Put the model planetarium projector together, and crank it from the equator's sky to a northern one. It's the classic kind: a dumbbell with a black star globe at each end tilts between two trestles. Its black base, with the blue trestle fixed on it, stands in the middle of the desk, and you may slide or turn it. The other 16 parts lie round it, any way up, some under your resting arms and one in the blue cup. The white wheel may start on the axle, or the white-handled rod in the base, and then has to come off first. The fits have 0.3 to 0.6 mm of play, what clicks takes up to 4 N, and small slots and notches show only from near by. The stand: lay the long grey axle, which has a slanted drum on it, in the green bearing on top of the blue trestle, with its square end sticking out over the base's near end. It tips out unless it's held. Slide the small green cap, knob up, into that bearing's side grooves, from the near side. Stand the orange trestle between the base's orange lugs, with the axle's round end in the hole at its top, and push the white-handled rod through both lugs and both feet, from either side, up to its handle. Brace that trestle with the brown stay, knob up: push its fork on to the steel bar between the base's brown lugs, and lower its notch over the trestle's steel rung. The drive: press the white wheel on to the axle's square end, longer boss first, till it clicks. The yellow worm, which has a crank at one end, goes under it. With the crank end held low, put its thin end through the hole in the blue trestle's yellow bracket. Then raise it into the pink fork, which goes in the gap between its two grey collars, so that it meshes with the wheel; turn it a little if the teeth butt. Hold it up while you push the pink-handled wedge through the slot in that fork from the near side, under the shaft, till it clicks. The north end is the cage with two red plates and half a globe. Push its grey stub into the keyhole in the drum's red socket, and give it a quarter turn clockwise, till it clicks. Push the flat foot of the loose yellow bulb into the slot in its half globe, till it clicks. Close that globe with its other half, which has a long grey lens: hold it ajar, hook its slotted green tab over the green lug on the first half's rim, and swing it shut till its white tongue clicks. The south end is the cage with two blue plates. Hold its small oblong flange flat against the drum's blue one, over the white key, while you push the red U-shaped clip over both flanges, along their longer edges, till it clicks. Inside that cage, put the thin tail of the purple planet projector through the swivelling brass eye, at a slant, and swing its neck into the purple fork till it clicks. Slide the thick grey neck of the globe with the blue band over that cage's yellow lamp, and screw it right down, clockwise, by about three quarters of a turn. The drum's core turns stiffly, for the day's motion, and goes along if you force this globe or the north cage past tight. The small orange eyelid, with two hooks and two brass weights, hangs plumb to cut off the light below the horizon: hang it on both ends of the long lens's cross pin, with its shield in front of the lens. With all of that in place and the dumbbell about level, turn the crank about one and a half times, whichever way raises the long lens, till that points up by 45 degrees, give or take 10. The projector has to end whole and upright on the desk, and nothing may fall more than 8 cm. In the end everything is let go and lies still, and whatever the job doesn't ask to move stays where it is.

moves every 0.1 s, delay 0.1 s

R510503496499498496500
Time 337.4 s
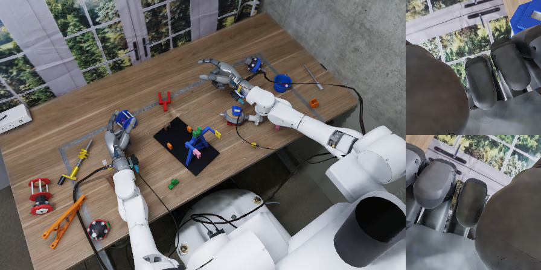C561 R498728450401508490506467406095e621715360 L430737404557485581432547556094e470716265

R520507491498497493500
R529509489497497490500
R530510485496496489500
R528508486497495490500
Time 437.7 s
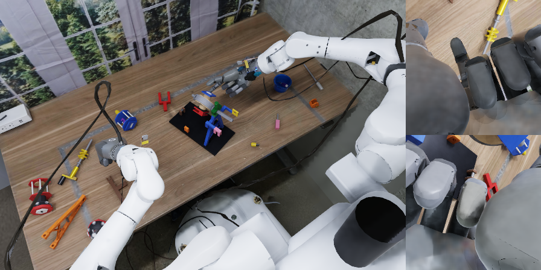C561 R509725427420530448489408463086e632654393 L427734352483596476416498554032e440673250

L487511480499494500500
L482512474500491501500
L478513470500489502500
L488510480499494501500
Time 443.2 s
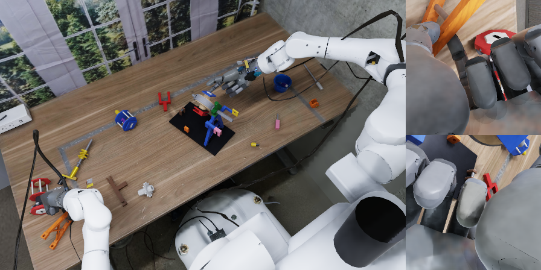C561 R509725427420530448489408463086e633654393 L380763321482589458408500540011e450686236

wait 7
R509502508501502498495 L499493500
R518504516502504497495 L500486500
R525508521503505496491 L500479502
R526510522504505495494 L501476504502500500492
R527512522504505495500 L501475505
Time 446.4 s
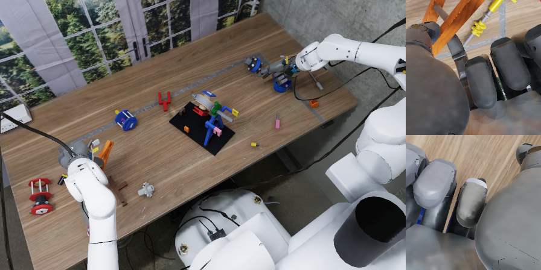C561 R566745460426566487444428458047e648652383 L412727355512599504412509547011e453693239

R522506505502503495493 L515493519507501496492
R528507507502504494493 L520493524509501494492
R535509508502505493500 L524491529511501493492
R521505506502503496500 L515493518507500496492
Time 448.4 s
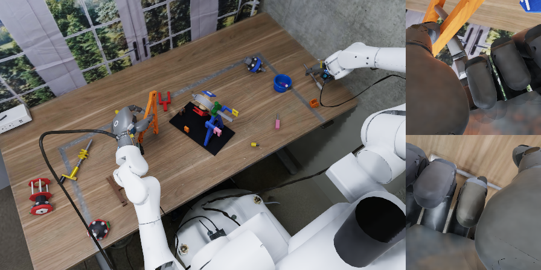C561 R622753469459590515411465470040e653644376 L451722399548567557419510558011e479720258

R514499501502502496500 L525511527510501493492
R509499500501501498500 L517506517507501496492
R503500500 L517508517506501495492
R500498501 L519509523509501494492
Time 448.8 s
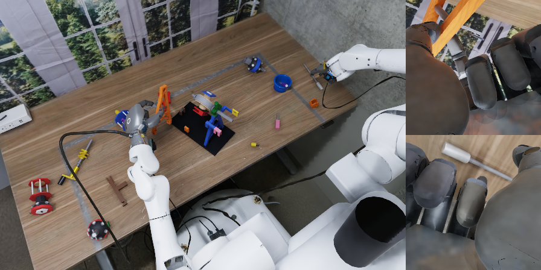C561 R626753469463591517409469472040e653644376 L460725408554555564420509560011e485722262

R500498501 L526513527510502493492
L517510517506501495492
L516510517506501495492
L518510522509501495492
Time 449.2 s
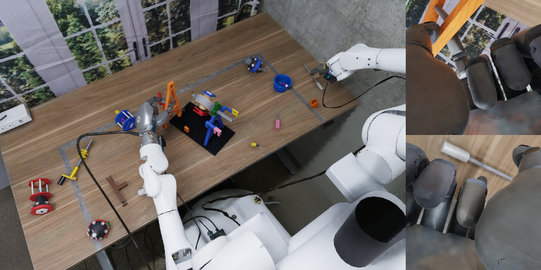C561 R626753470463591518409469472040e653643376 L467729416559543568422508562011e489724267

L522514524508501494492
L516511517505501496492
L512509512504501497492
L510509509504500497492
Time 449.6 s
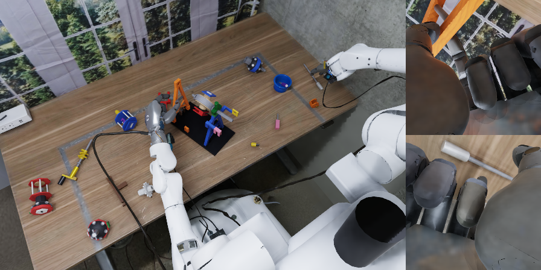C561 R626752470463591518409469472040e653643376 L474733423562532572423507563011e493724274

L511510508504500497492
L510508507503501498492
L507505505
L505503502
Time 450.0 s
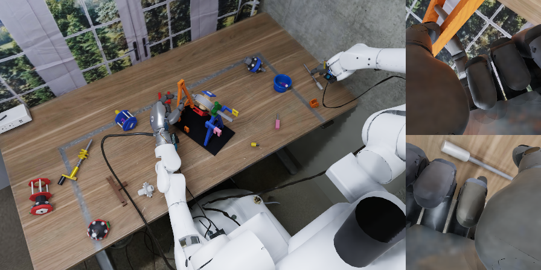C561 R627752470463591518409469472040e653643376 L477737425563528572424507564011e494724277

L505502499
L506503498
L506505497501500499492
L506505497
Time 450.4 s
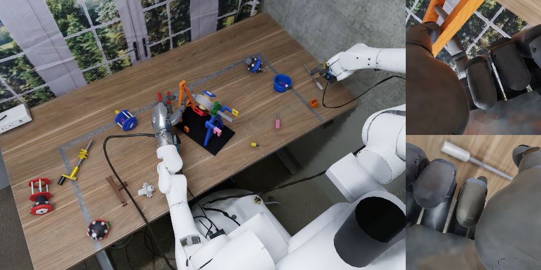C561 R627752470463591518409469472040e653643376 L479738425563528572424507564011e494724277

L505503498
L503500500
L502498501
L501498501
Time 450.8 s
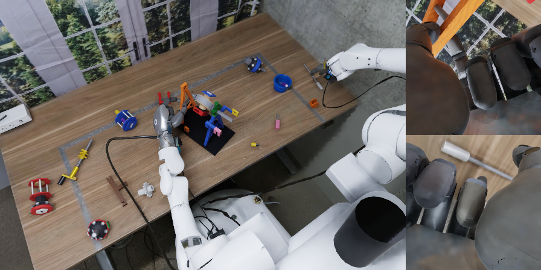C561 R626752470463591518409469472040e653643376 L480739424563527572424507564011e495724276

hold
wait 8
R504503500498500496500
R507507499497499493500
R511511500496497489500
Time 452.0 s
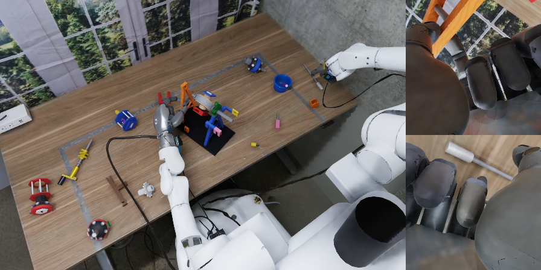C561 R627753469466593516408471472040e651642378 L480739424563527573424507564011e495724276

R515515498493497486500
R516516499493497484500
R516516499493497484500e473507521
R515518497493497486500e477513517
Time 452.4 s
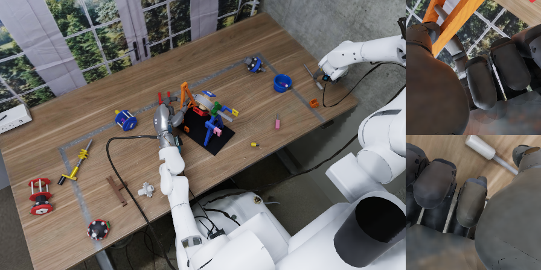C561 R633759469485599506406487469040e641639387 L480739424563527573424507564011e495724276

R512518498494497488500
R506516500496498492500
R504516499498500496500
R503514499
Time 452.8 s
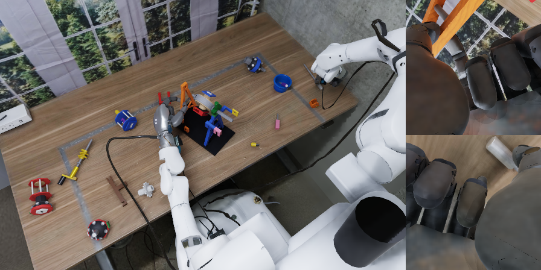C561 R637765468499600498406499467040e633643393 L480739424563527573424507564011e495724276

R500512500
R499507501
R498506501e501508500
R498507502e500508500
